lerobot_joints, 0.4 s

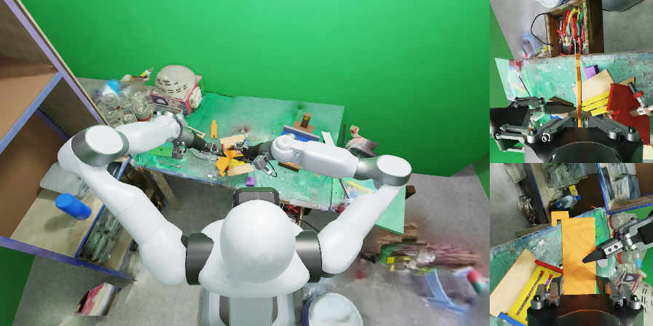R joints 24 45 -64 113 0 -9 -36, 479 66 218, 34 69 -64, 41 50 76, 51. L joints -74 -57 137 -97 39 -32 -36, 463 96 225, 2 -68 -73, 34 69 -64, 6. Camera -128 30 1247, 48 -2 -88, -2 -100 1
{"right_j1.pos": 23.6, "right_j2.pos": 44.8, "right_j3.pos": -64.3, "right_j4.pos": 112.5, "right_j5.pos": 0.3, "right_j6.pos": -8.7, "right_j7.pos": -36.1, "right_grip.pos": 57, "left_j1.pos": -73.6, "left_j2.pos": -56.6, "left_j3.pos": 136.6, "left_j4.pos": -97.4, "left_j5.pos": 38.7, "left_j6.pos": -31.6, "left_j7.pos": -35.9, "left_grip.pos": 6}

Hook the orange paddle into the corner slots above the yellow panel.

{"right_j1.pos": 23.6, "right_j2.pos": 44.8, "right_j3.pos": -64.3, "right_j4.pos": 112.3, "right_j5.pos": 0.3, "right_j6.pos": -8.6, "right_j7.pos": -36.0, "right_grip.pos": 73, "left_j1.pos": -73.6, "left_j2.pos": -56.6, "left_j3.pos": 136.6, "left_j4.pos": -97.4, "left_j5.pos": 38.8, "left_j6.pos": -31.6, "left_j7.pos": -35.9, "left_grip.pos": 0}
